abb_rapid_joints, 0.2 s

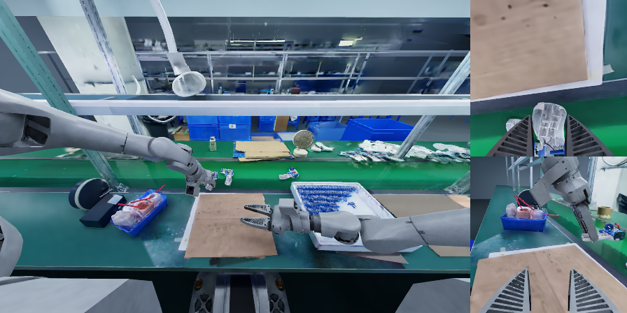R joints 3 -76 -135 -114 42 34 6, 233 -18 103, 33 90 -29, 94 -33 4, 51. L joints -35 55 134 -115 56 -13 -37, 433 167 71, 50 -14 -86, 22 98 -3, 41. Base. Camera -113 27 617, 84 0 -55, 0 -100 0
T_ROB_R: MoveAbsJ [3.4,-76.3,-135.0,-113.8,42.4,34.0,6.2], vmax, fine, tool0;
T_ROB_R: g_MoveTo 51.5;
T_ROB_L: MoveAbsJ [-34.9,55.0,133.7,-115.1,55.7,-12.9,-37.3], vmax, fine, tool0;
T_ROB_L: g_MoveTo 41.3;
Set_base [0.0,0.0,0.0];

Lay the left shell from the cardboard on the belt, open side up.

T_ROB_R: MoveAbsJ [5.1,-75.7,-138.1,-113.6,42.4,34.7,5.6], vmax, fine, tool0;
T_ROB_R: g_MoveTo 53.1;
T_ROB_L: MoveAbsJ [-30.7,49.0,128.6,-100.9,53.7,-16.5,-33.1], vmax, fine, tool0;
T_ROB_L: g_MoveTo 35.2;
